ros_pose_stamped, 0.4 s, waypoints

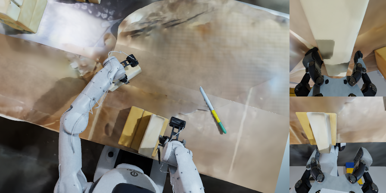R 308 -128 294, 11 0 -99, -5 -100 0, 112. L 577 227 76, 5 -4 -100, -62 -78 1, 102. Camera 412 31 1331, 6 2 -100, 28 -96 0
right_pose: {position: {x: 0.3082, y: -0.1281, z: 0.2936}, orientation: {x: 0.998, y: -0.025, z: 0.056, w: 0.000}}
right_gripper: {position: 0.1120}
left_pose: {position: {x: 0.5771, y: 0.2269, z: 0.0763}, orientation: {x: 0.944, y: -0.329, z: 0.030, w: 0.013}}
left_gripper: {position: 0.1019}

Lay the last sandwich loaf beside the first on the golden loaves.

right_pose: {position: {x: 0.3290, y: -0.2112, z: 0.3020}, orientation: {x: 0.997, y: -0.021, z: 0.081, w: -0.001}}
right_gripper: {position: 0.1124}
left_pose: {position: {x: 0.5772, y: 0.2268, z: 0.0759}, orientation: {x: 0.944, y: -0.329, z: 0.030, w: 0.012}}
left_gripper: {position: 0.1013}
